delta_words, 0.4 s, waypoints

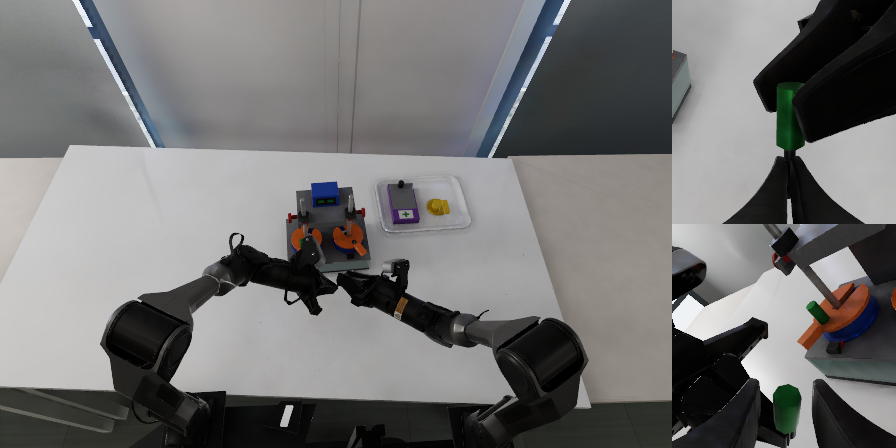R 35 802 383, -80 21 56, 53 68 51, 30. L 0 831 370, 78 63 6, 28 -25 -93, 5. Camera 960, 1 84 55, 100 -1 0

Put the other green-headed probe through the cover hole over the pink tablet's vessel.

R down 1 tipright 1 close 13 L right 0 close 5
